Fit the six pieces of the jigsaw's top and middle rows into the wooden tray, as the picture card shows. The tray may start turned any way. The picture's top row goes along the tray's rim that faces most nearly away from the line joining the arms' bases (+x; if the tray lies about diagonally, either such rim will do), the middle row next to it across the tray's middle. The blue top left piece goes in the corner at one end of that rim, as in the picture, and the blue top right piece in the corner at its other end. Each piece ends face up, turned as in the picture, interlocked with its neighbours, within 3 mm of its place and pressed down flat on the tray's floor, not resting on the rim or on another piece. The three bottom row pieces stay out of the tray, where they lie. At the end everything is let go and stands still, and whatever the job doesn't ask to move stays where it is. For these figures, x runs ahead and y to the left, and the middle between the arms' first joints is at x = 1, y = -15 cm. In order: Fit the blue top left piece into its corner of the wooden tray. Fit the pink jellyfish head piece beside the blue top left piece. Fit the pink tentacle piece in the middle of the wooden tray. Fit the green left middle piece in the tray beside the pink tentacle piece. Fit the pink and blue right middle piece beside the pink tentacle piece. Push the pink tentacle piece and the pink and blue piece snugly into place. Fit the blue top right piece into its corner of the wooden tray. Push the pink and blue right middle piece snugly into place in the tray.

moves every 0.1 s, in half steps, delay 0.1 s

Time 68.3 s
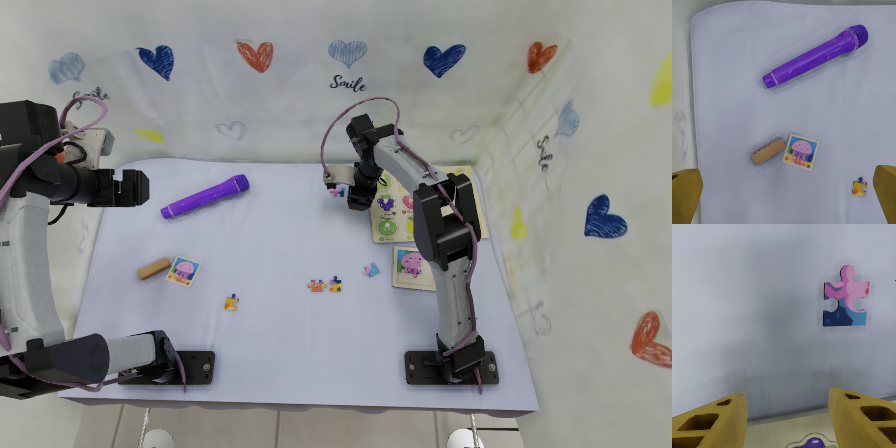C562 R512719386481598505507497600043 L401655347500589546600500501094

R471510530491504495500
R479510520491504495500
R483510518493504496500
R489508507494504494500
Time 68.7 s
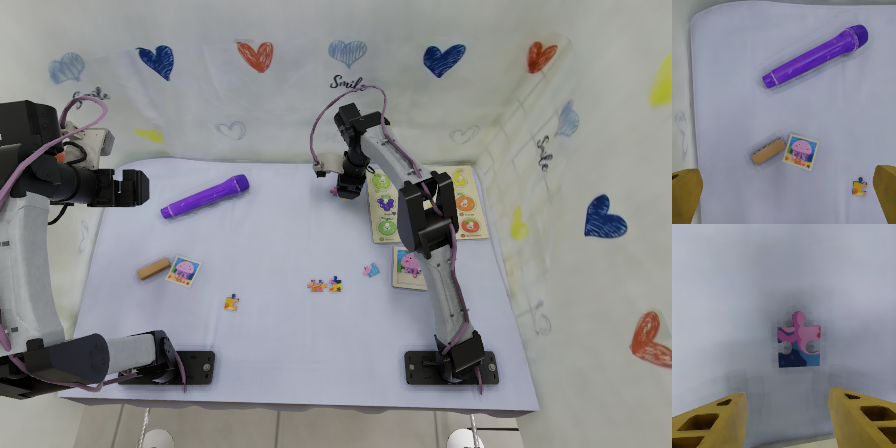C562 R507720392481598504508498600043 L401655347500589546600500501094

R491512504494504494500
R494514503496502495500
R493518505
R493520505
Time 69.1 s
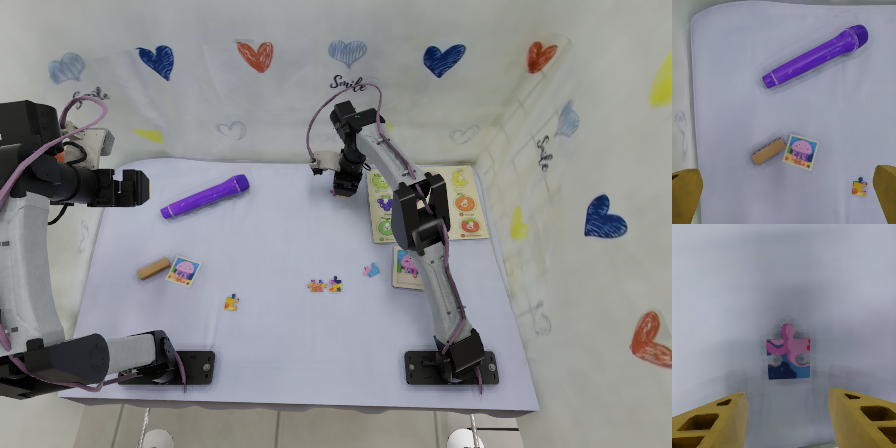C562 R506721394482598502508499600043 L401655347500589546600500501094

R491520508
R490518510
R492514507
R495510501
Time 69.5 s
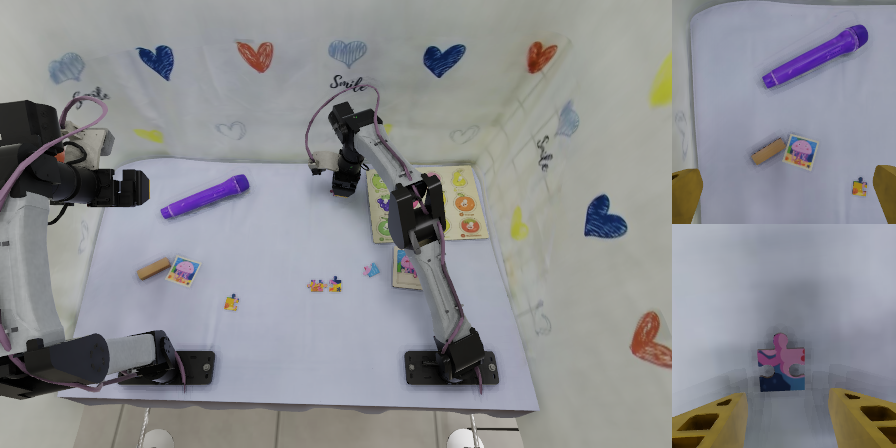C562 R505723395482598502508499600043 L401655347500589546600500501094

R497506498
R496504500
R496504500
R496504500
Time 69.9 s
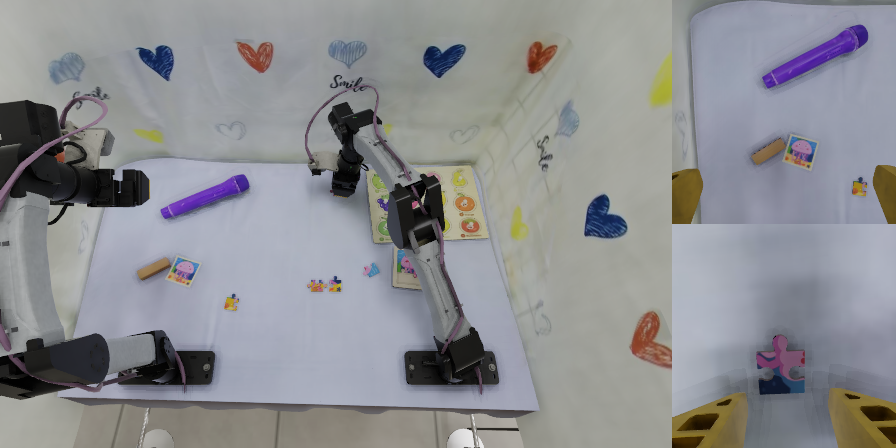C562 R505723395483598502508499600043 L401655347500589546600500501094

R497506498
R498506499
R500504500
hold
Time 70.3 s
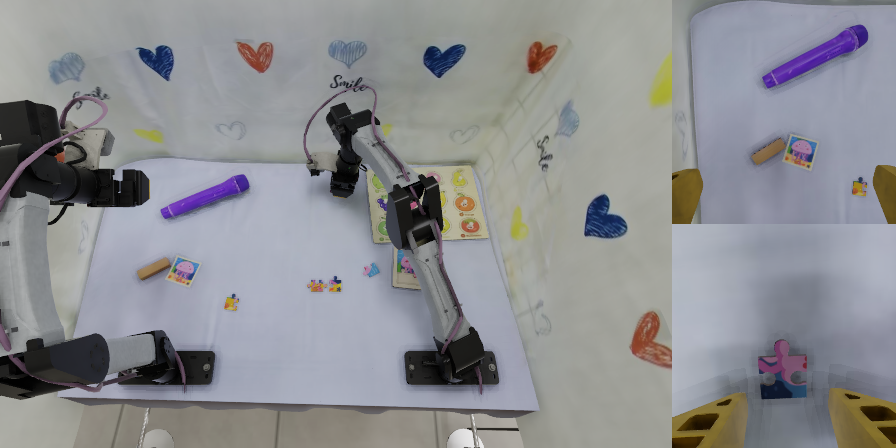C562 R504724395483599502509500600043 L401655347500589546600500501094

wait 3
R501506498
R501512498
R502518497
R501512498
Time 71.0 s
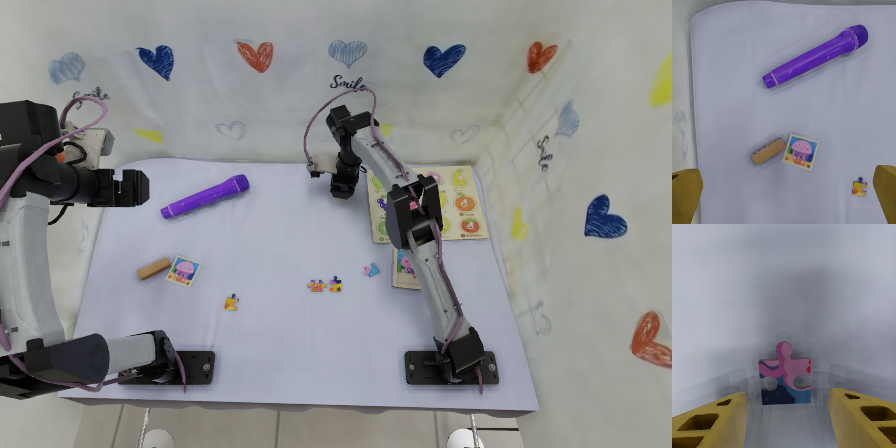C562 R505727394484599500509502600043 L401655347500589546600500501094

R499506502
R497500505505498503500
R497504505
R498502503
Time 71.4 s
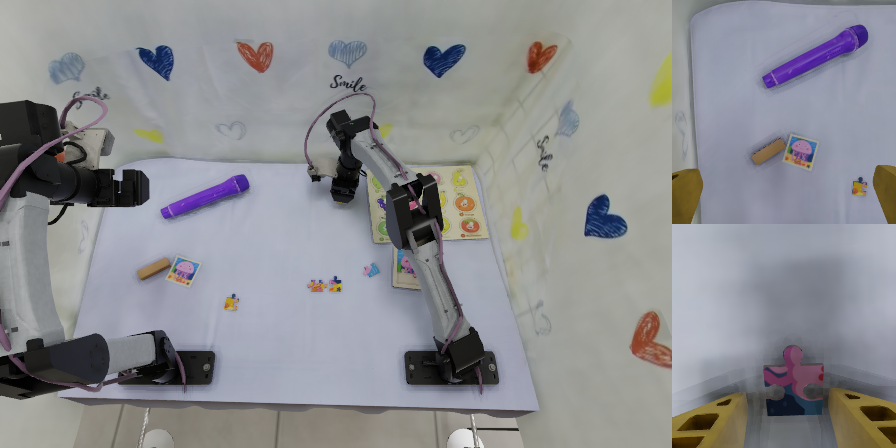C562 R505729393485599499509502600043 L401655347500589546600500501094

R498502503
R498502503
R498502503
R498502503
R498502503
R498502503
R498502503
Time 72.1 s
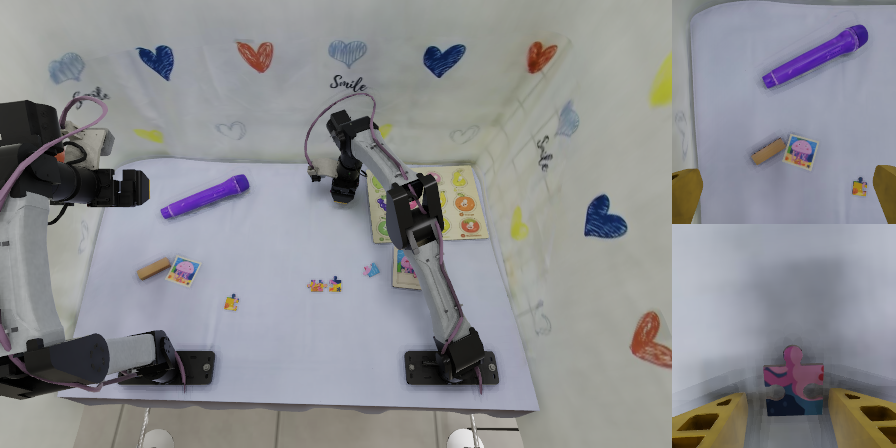C562 R505729393484599500509502600043 L401655347500589546600500501094

R498502503
R498502503
hold
hold
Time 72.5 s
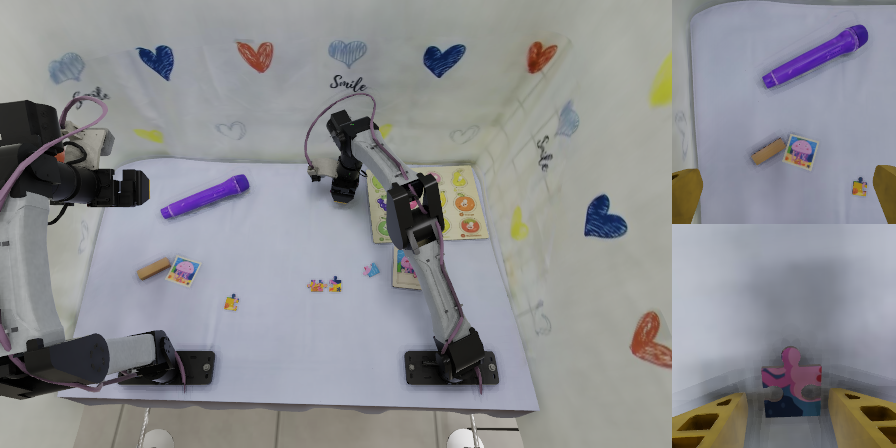C562 R505729394484599501509501600043 L401655347500589546600500501094

hold
hold
hold
R501500498500500500483
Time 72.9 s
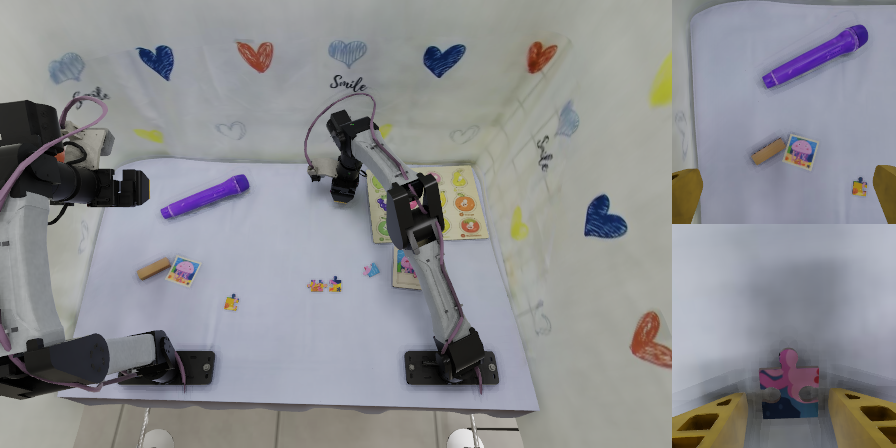C562 R505729394484599501509500600043 L401655347500589546600500501094

R501500498498500499483
R501500494498500499487
R501500494497500498495
R501500494497502498495
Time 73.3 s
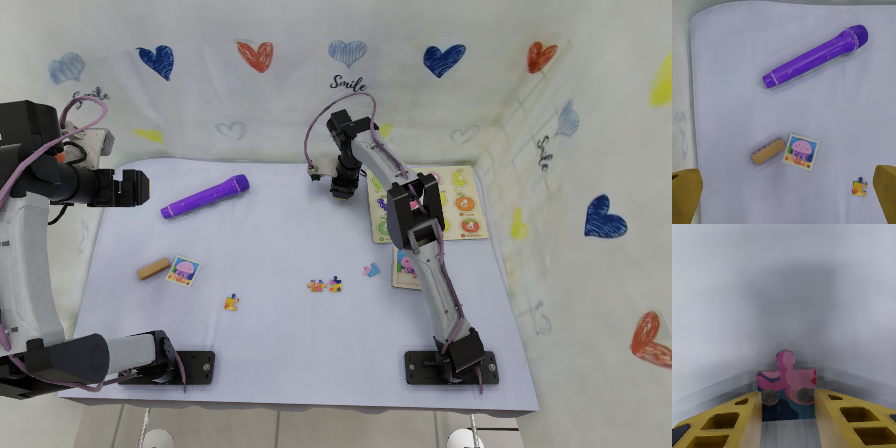C562 R505729395483599502509499600028 L401655347500589546600500501094

R501498494497502498495
R501500494497500498505
R501498494
hold
R500484500
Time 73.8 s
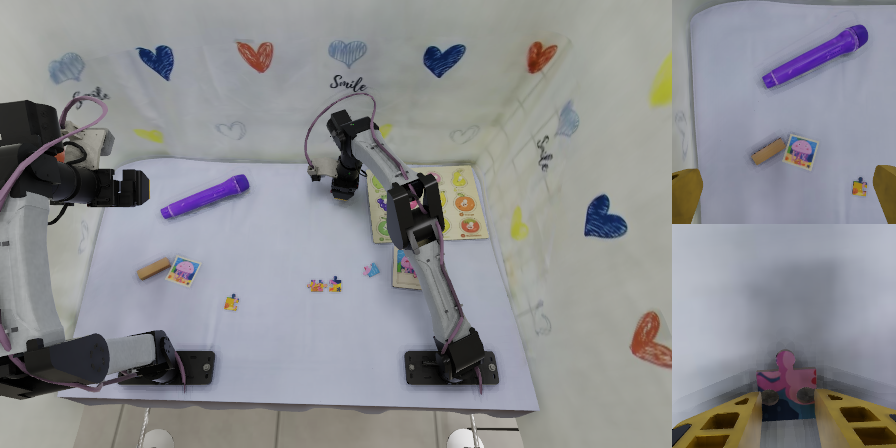C562 R505729394484599501509501600028 L401655347500589546600500501094

R498470503
R508454493501502498500
R520444481501502494500
R540450458501502491500
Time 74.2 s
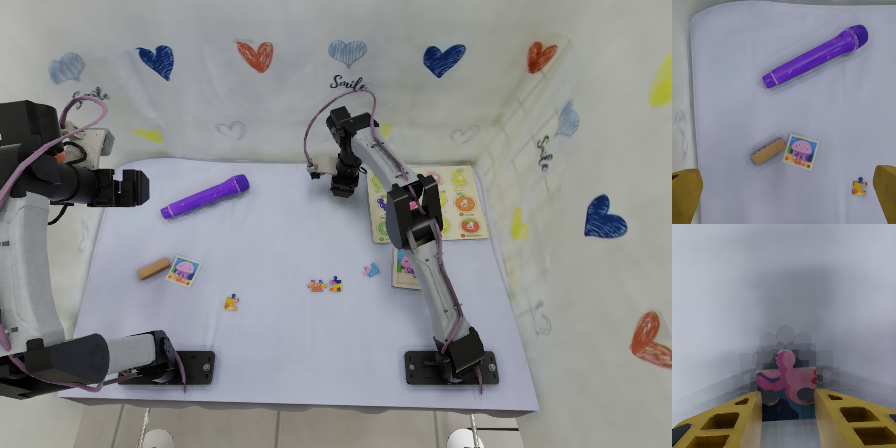C562 R506727393485599498508503600028 L401655347500589546600500501094

R554444446505500491500
R555436448512500495500
R552436465519500499500
R551450471521500500500
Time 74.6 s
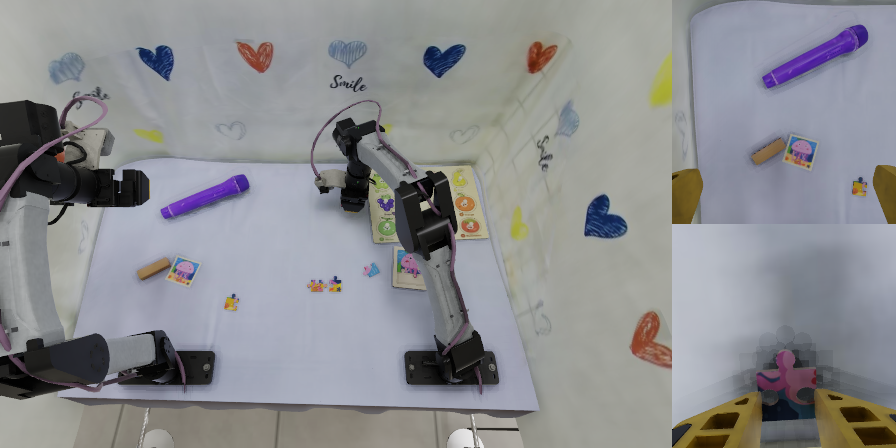C562 R514723379492599492508508599028 L401655347500589546600500501094

R556466470519500499500
R563474467515500497500
R564472465517500498500
R560470468517500498500
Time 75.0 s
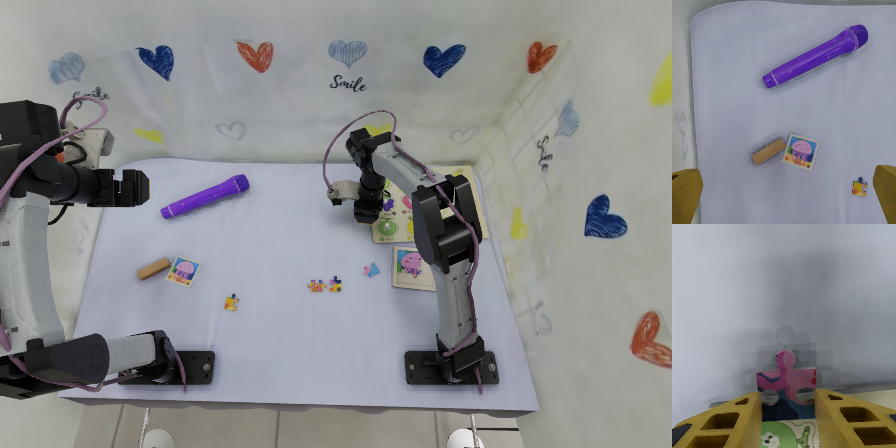C562 R523723369495600492509508599028 L401655347500589546600500501094

R560470463518498497500
R560470463518498497500
R561476459515498495500
R563478458514498496500
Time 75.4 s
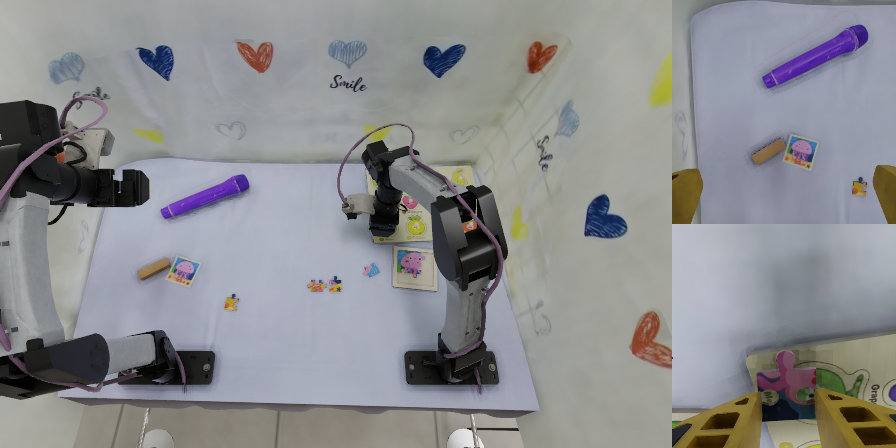C562 R533721359498600493510507599028 L401655347500589546600500501094

R564480456515498495500
R563482455513498494500
R564480453513498494500
R564482453513498494500
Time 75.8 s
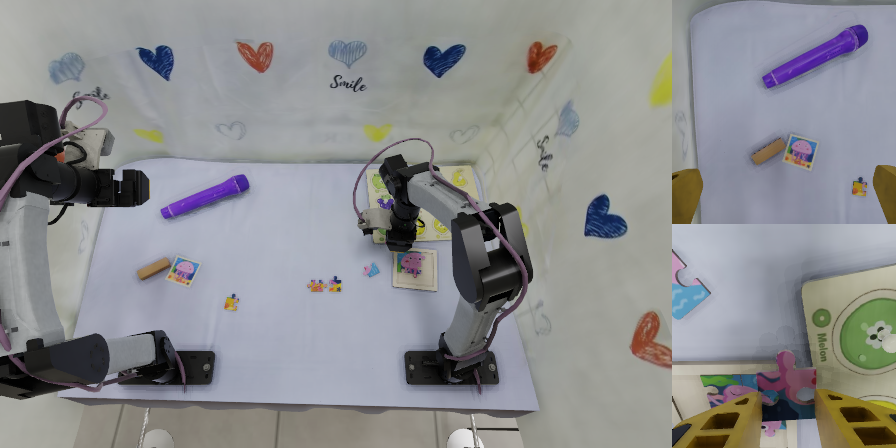C562 R542720350501600494510506599028 L401655347500589546600500501094

R564486453510498494500
R558490459510498494500
R549494471510496494500
R543496476508496493500
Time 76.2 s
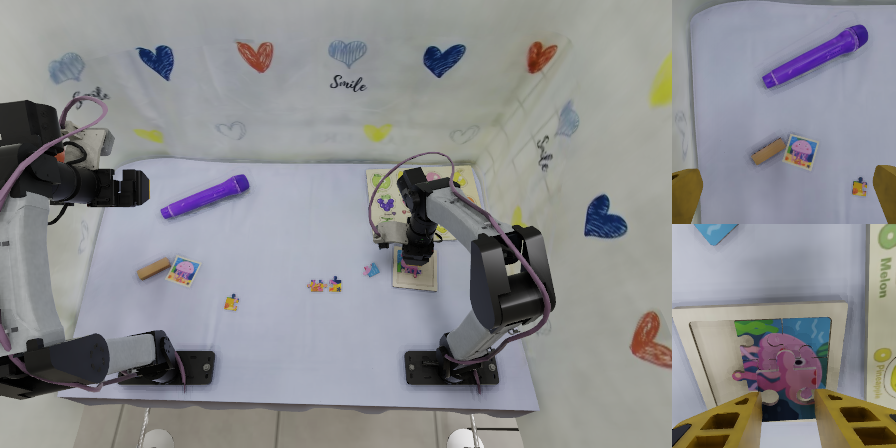C562 R551720341503600494510505599028 L401655347500589546600500501094

R537496484510496494500
R527494493509498496500
R524498495509498496500
R522500499509498496500
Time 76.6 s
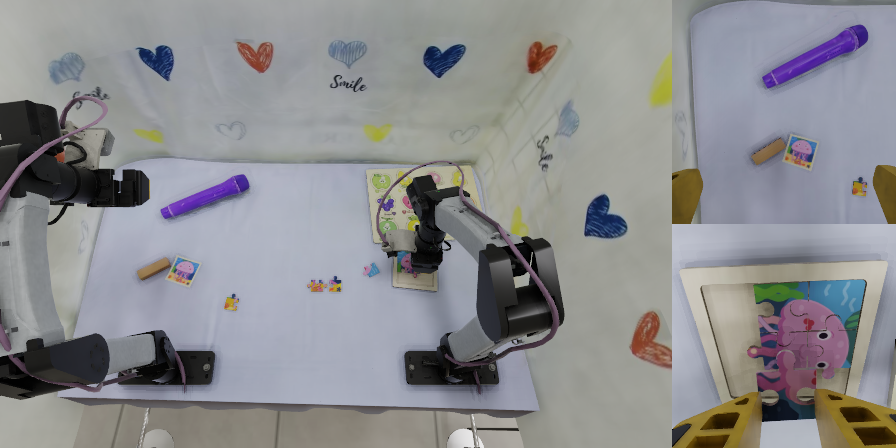C562 R554720338505600495510505599028 L401655347500589546600500501094

R524502498507498495500
R524500498509500496500
R523500500510500494500
R524502498510500494500
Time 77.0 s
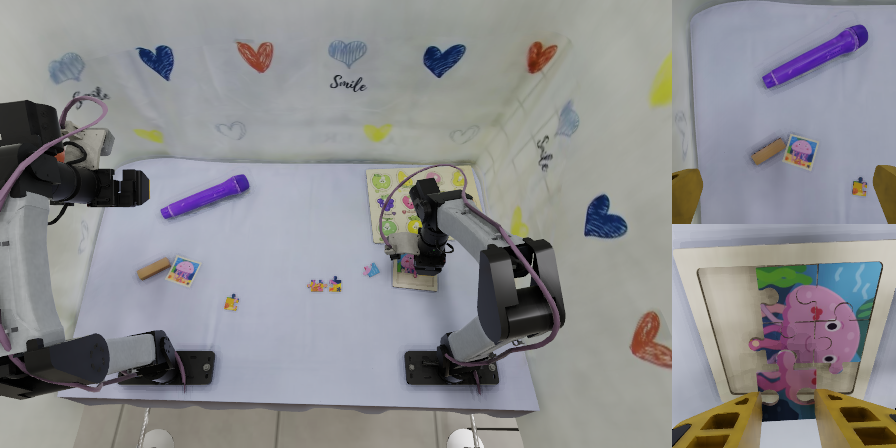C562 R557722337507600494510505599028 L401655347500589546600500501094

R520498502509498496500
R516496504508498498500
R510492506510498499500
R509492505510500499500
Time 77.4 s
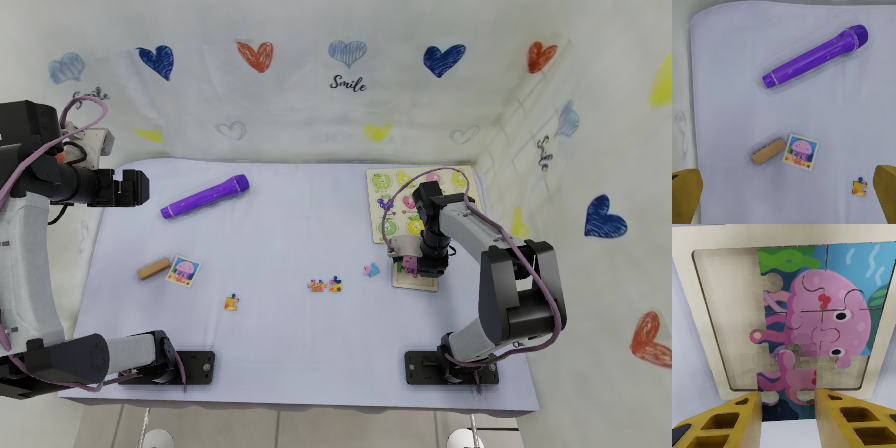C562 R558723336508600494509505599028 L401655347500589546600500501094

R509492505508500498500
R510494503508500498500
R508494502507500500500
R506496501
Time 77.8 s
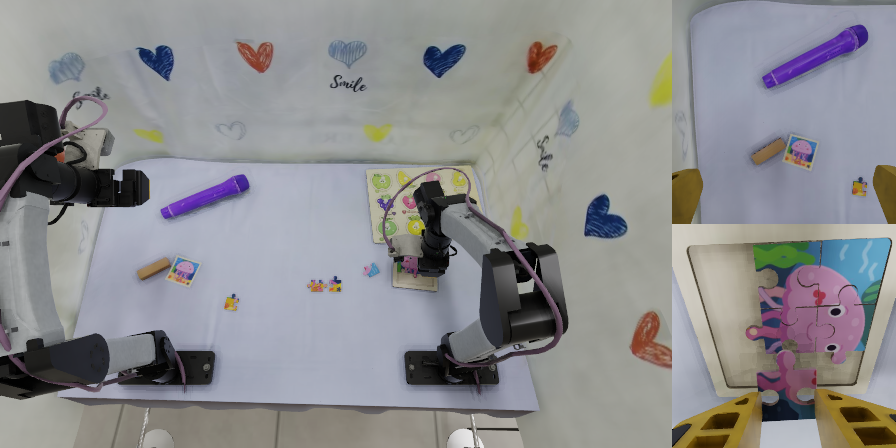C562 R559722337509600497509502600028 L401655347500589546600500501094

hold
hold
hold
hold
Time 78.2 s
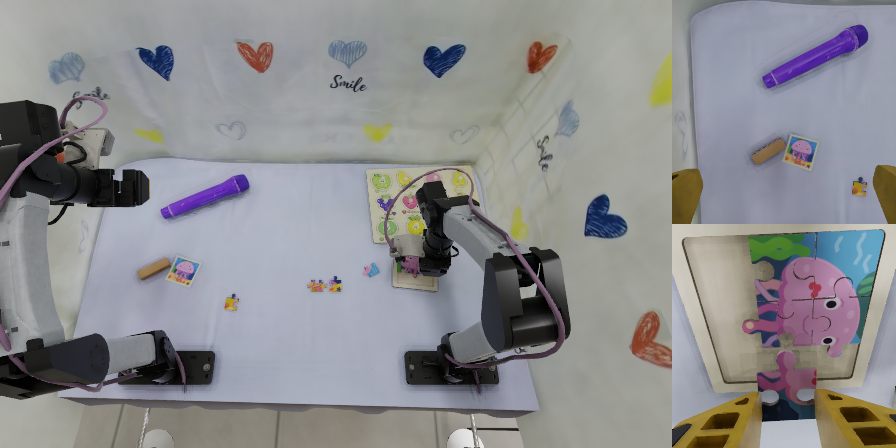C562 R559722337509600499509501600028 L401655347500589546600500501094

hold
R500510500
R500516500
R502520501
R502520501500502500500
R502518501
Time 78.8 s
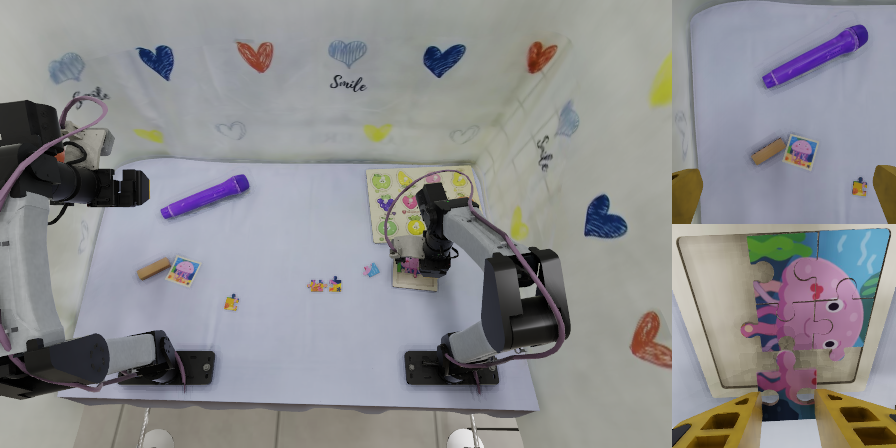C562 R560723337508600500510500600028 L401655347500589546600500501094

R502518501
R502518501
R502520501
R500516500
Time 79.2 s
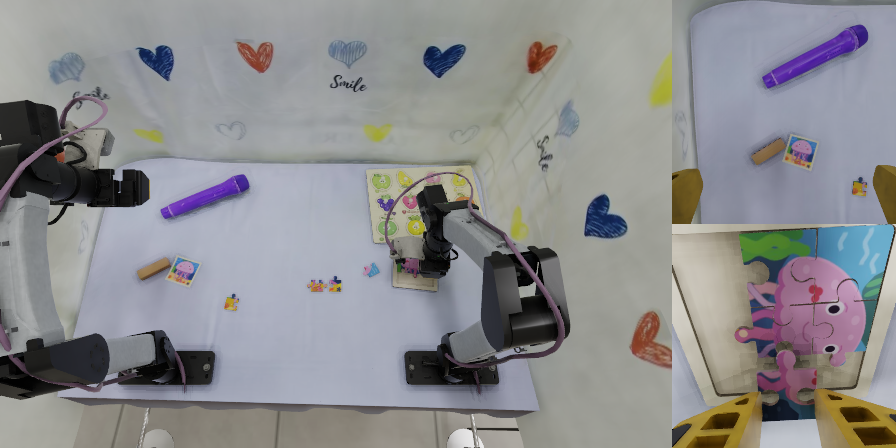C562 R560725337508600500510499599028 L401655347500589546600500501094

R500512500
R500508500
R501508498
R501508498
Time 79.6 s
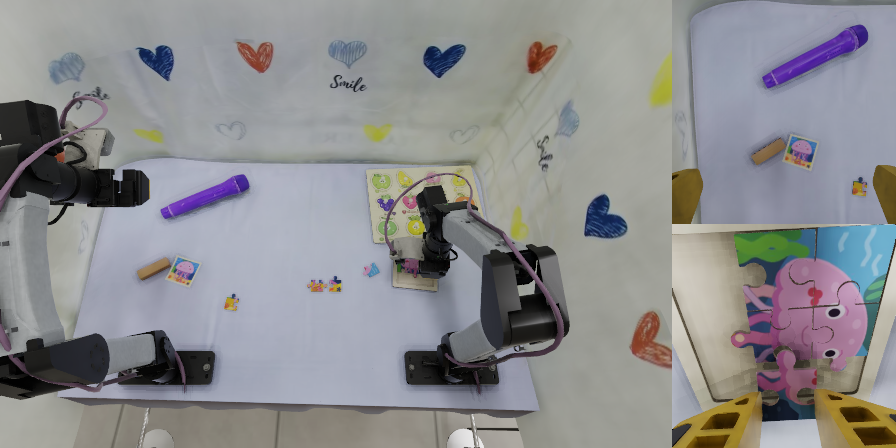C562 R560726338508600500510499599028 L401655347500589546600500501094

R499506497
R501504498
hold
hold
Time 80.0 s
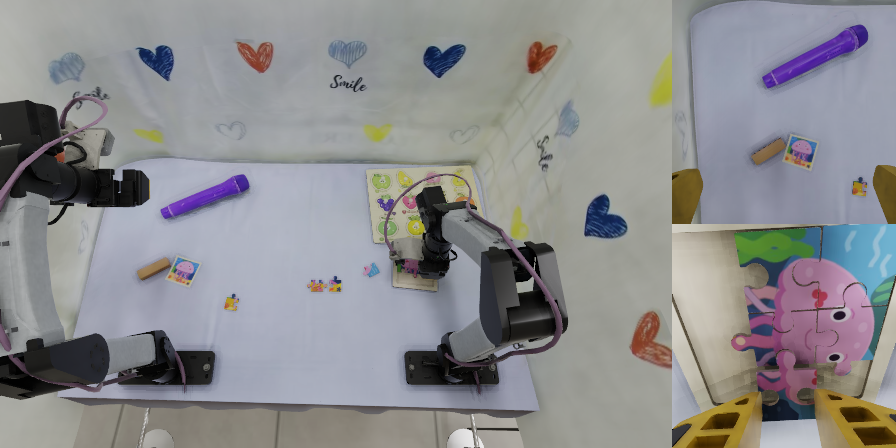C562 R560726337508600499510500599028 L401655347500589546600500501094

hold
R500498500
R500498500502500501500
R498500499
R499500497504500500500
hold
R499496502
R498494503
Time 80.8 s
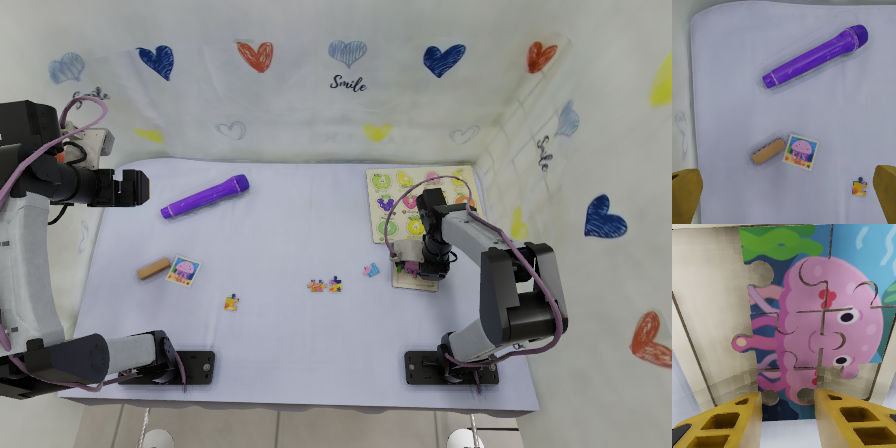C562 R560727337508600499510500599028 L401655347500589546600500501094

R498494503
R498494503
R498496503
hold
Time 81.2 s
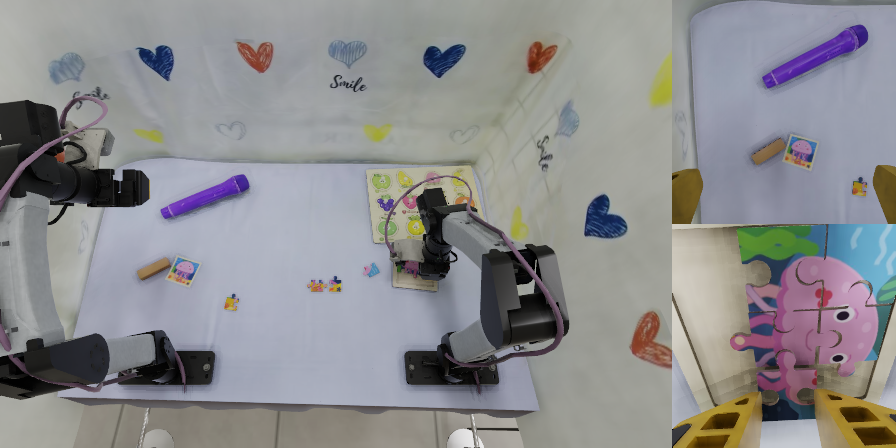C562 R560726337508600501510498599027 L401655347500589546600500501094

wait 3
R501498498
R501498498502500501500
R499498497
R499500497504500500500
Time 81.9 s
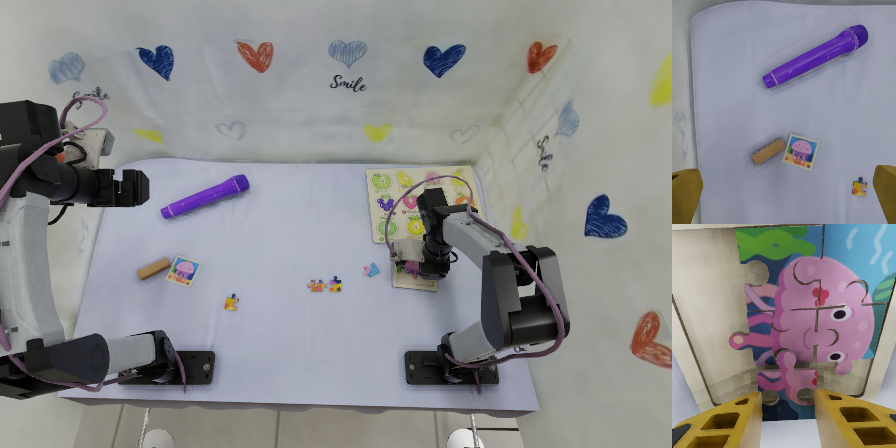C562 R560726337508600501510498599027 L401655347500589546600500501094

hold
hold
hold
hold
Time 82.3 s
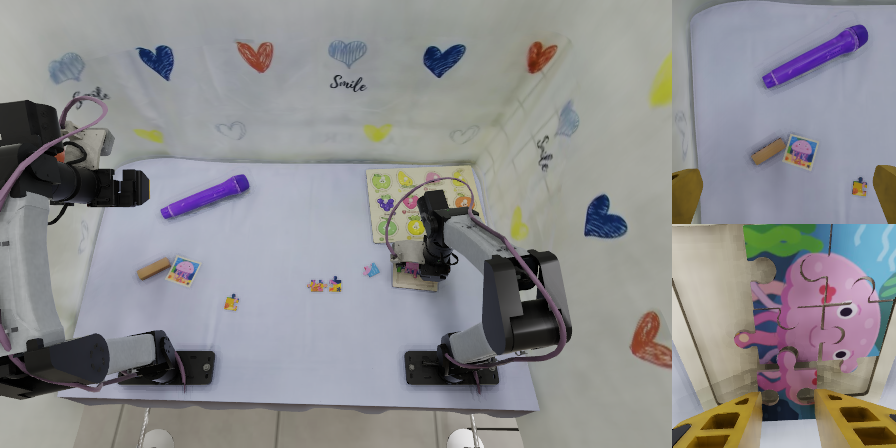C562 R560726337508600503510497599027 L401655347500589546600500501094

hold
hold
hold
R500500500500500500514
R500500500500500500505
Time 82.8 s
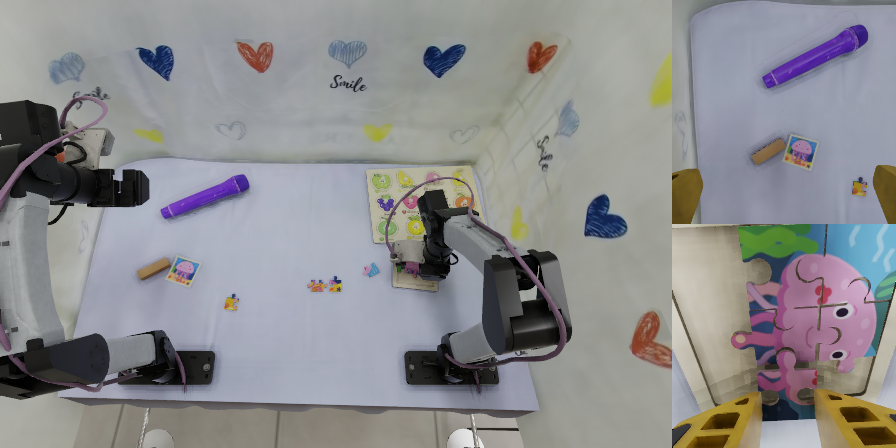C562 R560726337508600503510496599032 L401655347500589546600500501094

hold
R500500500500500500495
hold
hold
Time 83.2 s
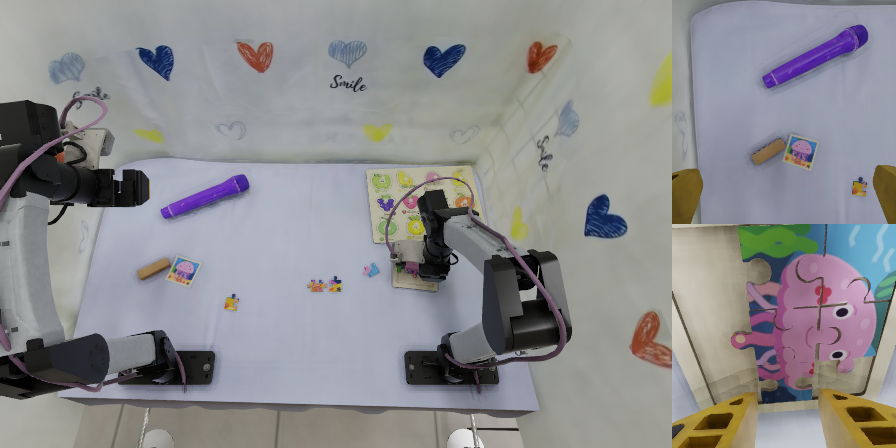C562 R560726337508600503510496599032 L401655347500589546600500501094

R493484489498500503468
R485468478495500509468
R483474474494500510488
R482488476494500510500
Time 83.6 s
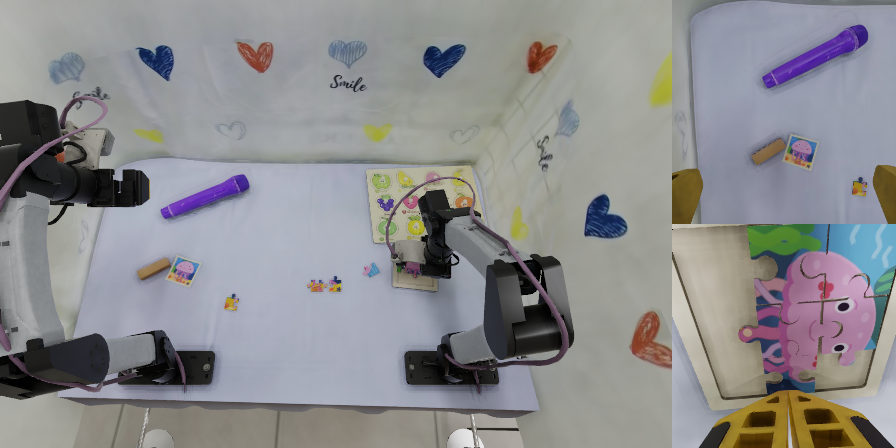C562 R560724335507600503511496599000 L401655347500589546600500501094

R481502480492500509500
R482510478492498509500
R483514477492498509500
R483516477493498508500
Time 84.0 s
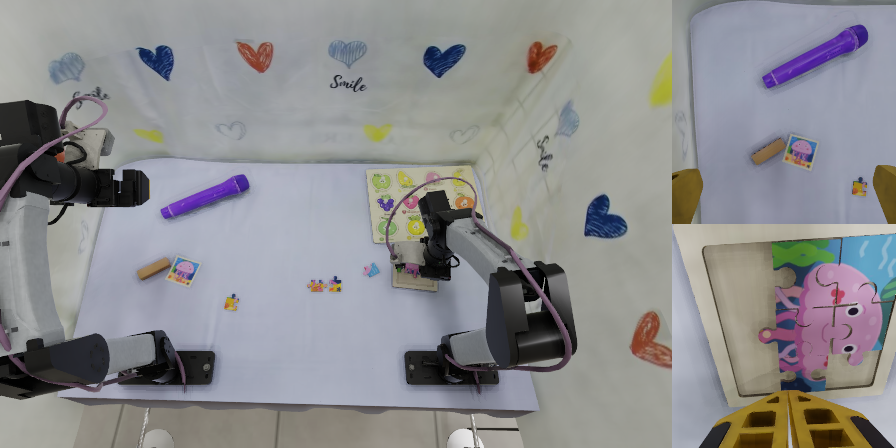C562 R558724333504600501511498599000 L401655347500589546600500501094

R486510485496500507500
R488504493499500506500
R490500497
R490500497
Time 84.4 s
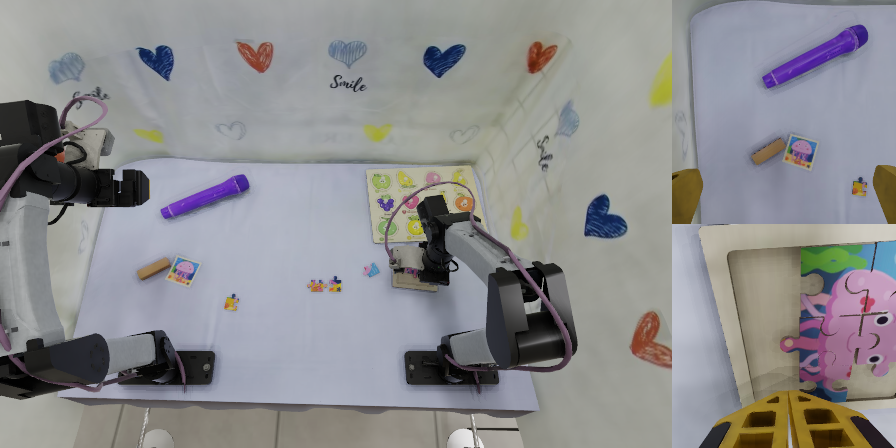C562 R558725331503600500511499599000 L401655347500589546600500501094

R490502497
R490502497
R493502496
R495502497
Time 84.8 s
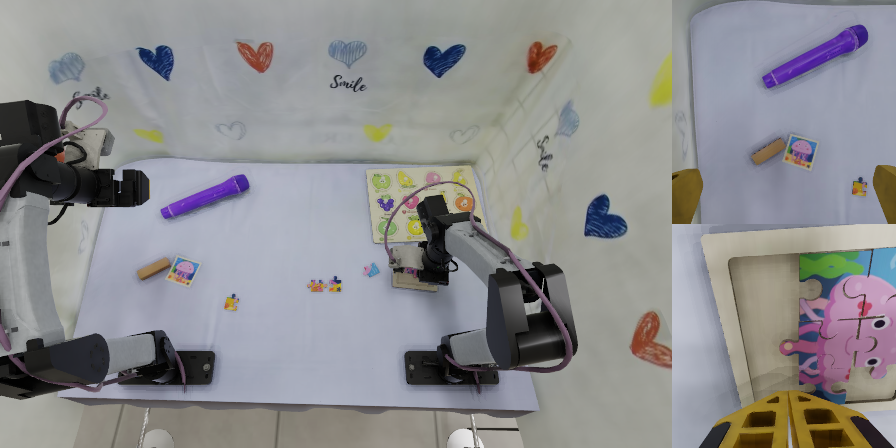C562 R557725331502600500511500599000 L401655347500589546600500501094

hold
hold
hold
hold
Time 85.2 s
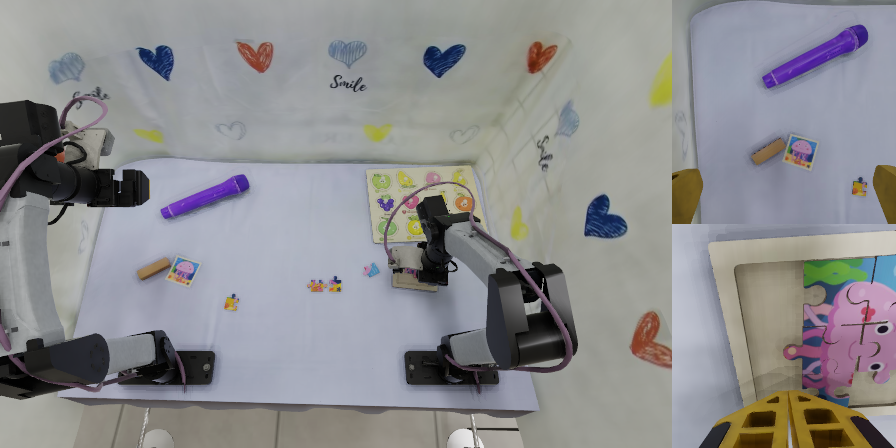C562 R556725331501600500511500599000 L401655347500589546600500501094

hold
R501506498
R501514498
R501518498
R500520500
R501516503
R501512503
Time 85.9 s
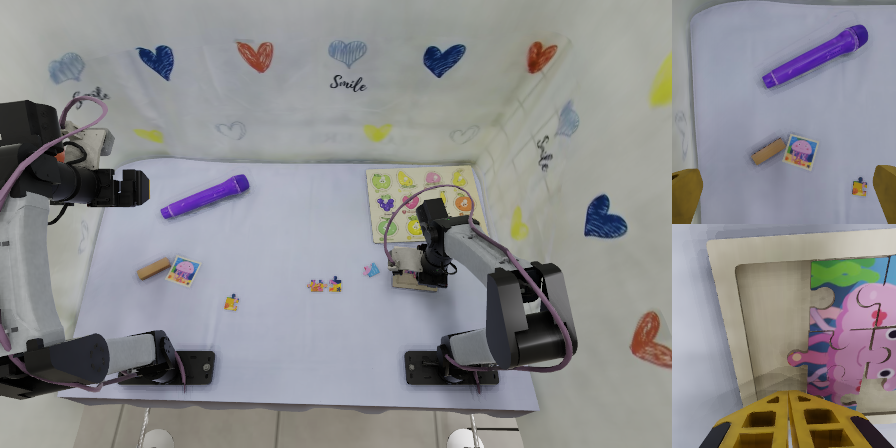C562 R556728331501600500511500599000 L401655347500589546600500501094

R501508503
R501506503
R502506504
R501504505
